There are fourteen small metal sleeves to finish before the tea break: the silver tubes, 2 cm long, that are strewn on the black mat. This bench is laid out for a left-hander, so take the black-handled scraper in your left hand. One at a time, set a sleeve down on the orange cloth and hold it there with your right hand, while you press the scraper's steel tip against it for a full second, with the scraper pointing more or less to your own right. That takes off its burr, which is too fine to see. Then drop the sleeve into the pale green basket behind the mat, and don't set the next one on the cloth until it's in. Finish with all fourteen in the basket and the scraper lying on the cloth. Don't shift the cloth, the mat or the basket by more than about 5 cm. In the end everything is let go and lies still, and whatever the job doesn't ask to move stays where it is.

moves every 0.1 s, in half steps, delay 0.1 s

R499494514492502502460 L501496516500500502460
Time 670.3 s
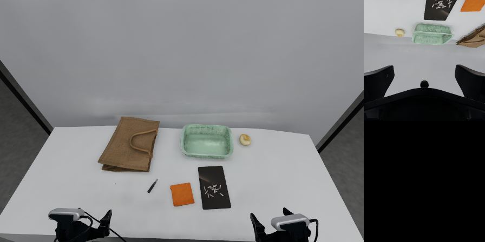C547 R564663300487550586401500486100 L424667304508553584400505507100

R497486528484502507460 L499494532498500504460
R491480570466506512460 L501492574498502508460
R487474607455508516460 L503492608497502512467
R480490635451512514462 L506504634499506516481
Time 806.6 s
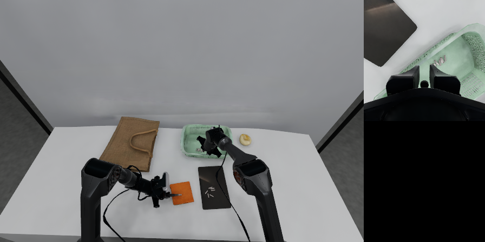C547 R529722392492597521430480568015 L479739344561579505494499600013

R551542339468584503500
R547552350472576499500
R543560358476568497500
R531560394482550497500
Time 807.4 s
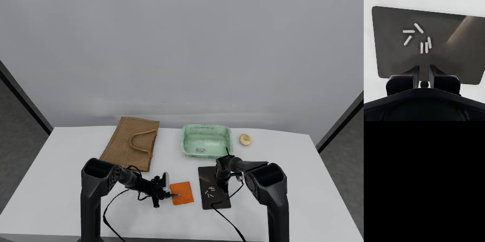C547 R542736354499600500486500599015 L479739344561579505494499600013

R499522486
R499516486
R499512488
R499512486
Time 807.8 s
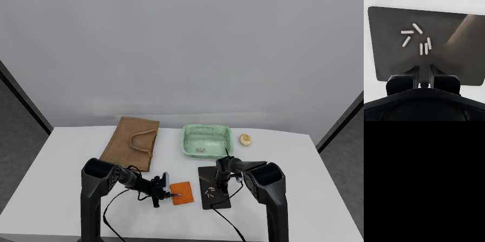C547 R542738354499600500488500599015 L479739344561579505494499600013

R501510488
R502506492
R502504496
hold
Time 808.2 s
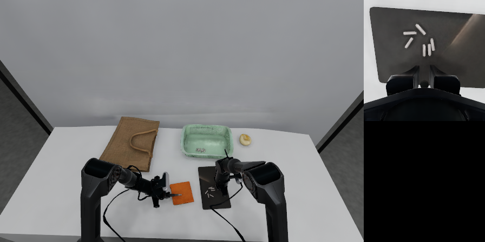C547 R542739353499600499489501599015 L479739344561579505494499600013

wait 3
R500512500
R500522498
R500526498
R500524500502502500500
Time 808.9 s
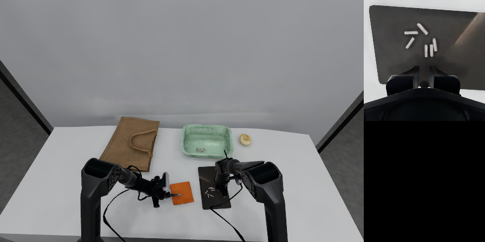C547 R542741352500600498488502599015 L479739344561579505494499600013

R500518502
R500514502
R494508502
R488504501
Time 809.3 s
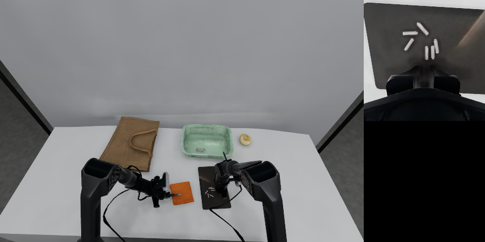C547 R543745352500600498489502599015 L479739344561579505494499600013

R480500499
R474498501
R476498501
R478498503
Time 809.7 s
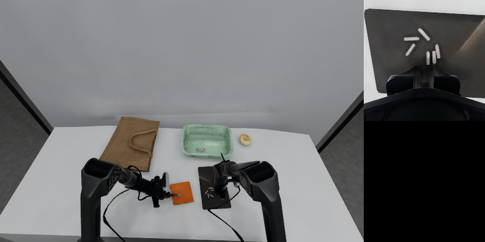C547 R540745351500600498489502599015 L479739344561579505494499600013

R486498507
R490498506
R492498506
R492498506
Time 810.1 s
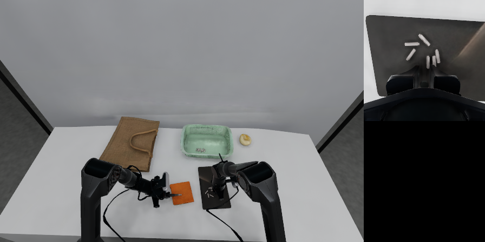C547 R539745351500600498489502599015 L479739344561579505494499600013

R492498506
R492498506
R494498506
R498498504
hold
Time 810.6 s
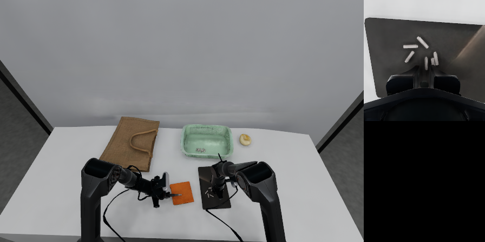C547 R538745352500600499489501599015 L479739344561579505494499600013

hold
hold
R500500500498500500485
R500500500498500500485
hold
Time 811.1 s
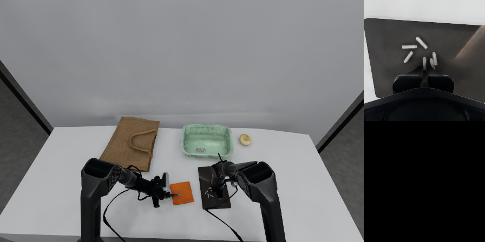C547 R538745352500600499489501599004 L479739344561579505494499600013

R502500496
R502500496
hold
hold
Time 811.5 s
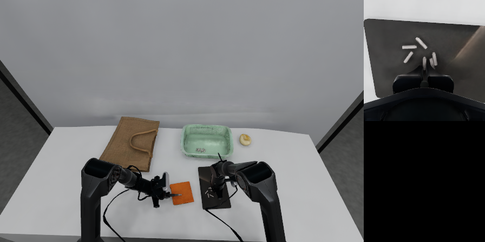C547 R538745352500600499489501599004 L479739344561579505494499600013

hold
hold
hold
R498486500
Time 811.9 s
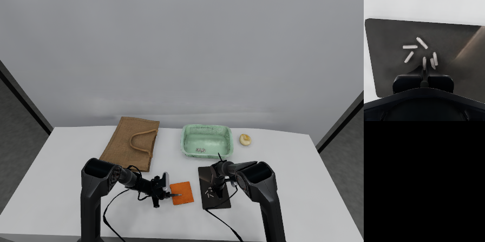C547 R538745352500600498489502599004 L479739344561579505494499600013

R496470500
R464460500502482500498
R432454503504466500498
R386464503506432498498
